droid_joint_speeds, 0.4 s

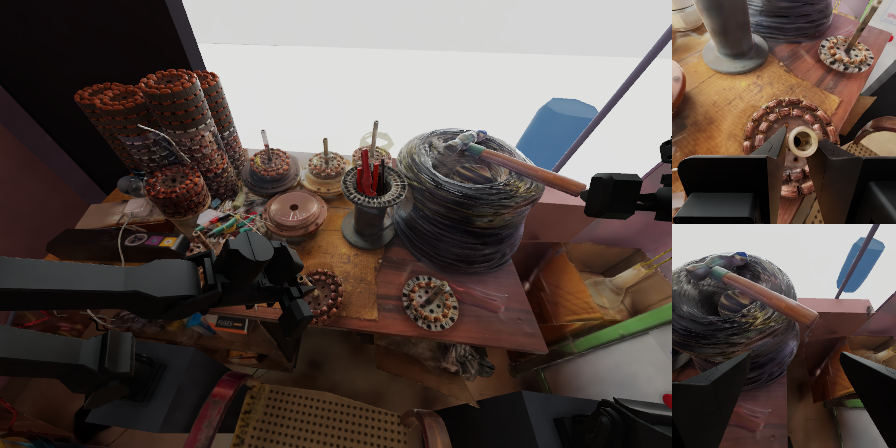R joints 0 61 68 -47 1 -1, 310 -405 288, 76 -2 -64, 0 -100 3, 83. L joints -58 77 31 5 -2 -5, 195 101 90, 43 -63 -65, -80 -59 4, 12. Camera -34 17 569, 64 7 -76, 11 -99 0

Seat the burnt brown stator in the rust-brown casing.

[0.00, 0.00, 0.00, 0.00, 0.00, 0.00, 0.02, 0.00, 0.26, 1.06, -1.47, -0.04, 0.02, 1.00]
